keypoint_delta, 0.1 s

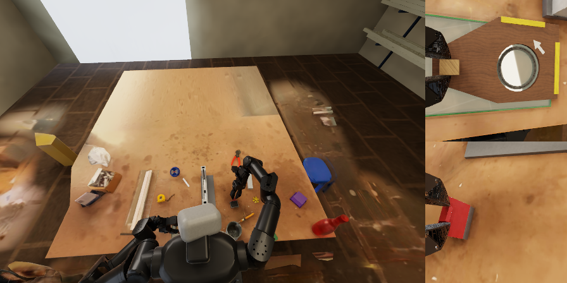R 157 1235 445, -18 91 -37, 94 28 22, 22. L -256 1283 248, 42 91 3, 8 0 -100, 20. Camera 1307, 0 78 63, 100 1 0

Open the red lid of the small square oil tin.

R503502505512501498493495493 L498502500499500510500500487
